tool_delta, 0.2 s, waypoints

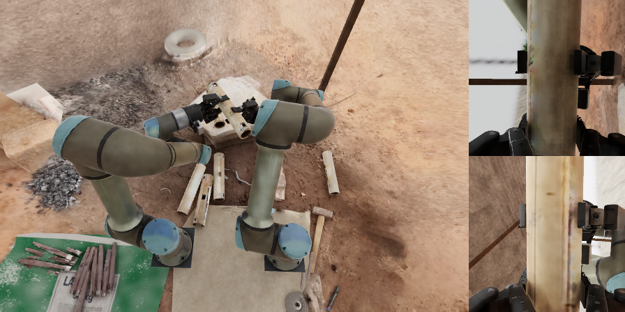R -7 741 607, -75 -50 -43, -43 87 -24, 54. L -33 745 676, 86 9 50, -8 100 -4, 52. Camera 1287, 0 87 50, 100 -1 0

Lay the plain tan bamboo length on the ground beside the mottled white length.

R500500500500500500460 L500500500500500500467
